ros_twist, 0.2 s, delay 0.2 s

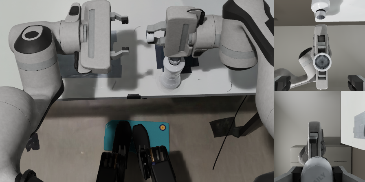R 622 -35 314, -3 100 -2, 0 -3 -100, 39. L 615 34 325, 2 -100 3, 100 2 0, 78. Camera 139 7 1127, 37 0 -93, -1 -100 0

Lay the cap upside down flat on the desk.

right_twist: {linear: {x: 0.002, y: 0.003, z: 0.002}, angular: {x: 0.02, y: 0.00, z: -0.02}}
right_gripper: {position: 0.034}
left_twist: {linear: {x: -0.002, y: -0.001, z: -0.001}, angular: {x: 0.00, y: 0.00, z: 0.00}}
left_gripper: {position: 0.078}
